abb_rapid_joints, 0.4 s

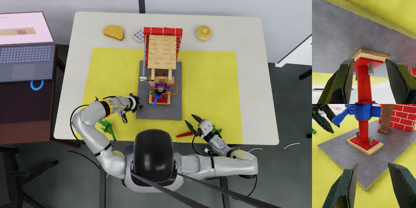R joints 9 -101 53 -22 58 -57 1, 209 -165 102, 73 65 -21, 67 -74 0, 37. L joints -119 58 -132 -13 85 -12 10, 299 65 62, 29 -46 -84, 89 45 6, 38. Camera -5 0 1024, 30 -1 -96, 0 -100 1
T_ROB_R: MoveAbsJ [9.4,-100.8,52.6,-22.2,58.3,-57.4,1.4], vmax, fine, tool0;
T_ROB_R: g_MoveTo 36.7;
T_ROB_L: MoveAbsJ [-119.2,57.8,-132.3,-12.6,85.2,-12.4,9.7], vmax, fine, tool0;
T_ROB_L: g_MoveTo 37.7;

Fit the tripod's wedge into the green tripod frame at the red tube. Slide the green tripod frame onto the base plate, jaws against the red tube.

T_ROB_R: MoveAbsJ [16.2,-94.3,59.9,1.2,70.2,-77.4,29.7], vmax, fine, tool0;
T_ROB_R: g_MoveTo 37.6;
T_ROB_L: MoveAbsJ [-119.3,60.4,-128.0,-24.9,72.4,-20.1,-12.3], vmax, fine, tool0;
T_ROB_L: g_MoveTo 38.2;
